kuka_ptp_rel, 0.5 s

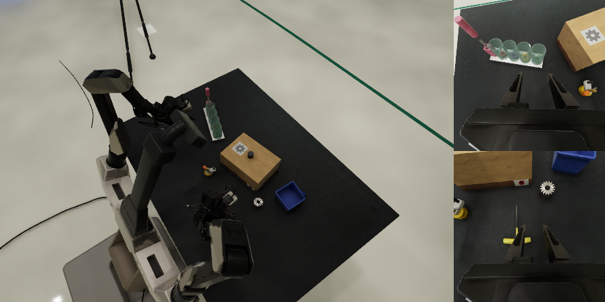R joints 58 75 -14 -36 -53 17, 250 -189 79, 70 11 -70, 13 -99 -3, 37. L joints -39 66 -29 -27 29 0, 334 225 156, 80 -11 -59, -17 -98 -5, 53. Camera 47 -473 1038, 30 46 -84, 83 -56 -1

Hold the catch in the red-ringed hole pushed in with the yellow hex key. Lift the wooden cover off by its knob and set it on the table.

R: PTP_REL {A1 5.04, A2 12.59, A3 -4.13, A4 -1.32, A5 -3.10, A6 5.86}
R: GRIP(36.0)
L: PTP_REL {A1 -3.91, A2 8.51, A3 -7.08, A4 -1.10, A5 -0.23, A6 1.45}
L: GRIP(52.3)
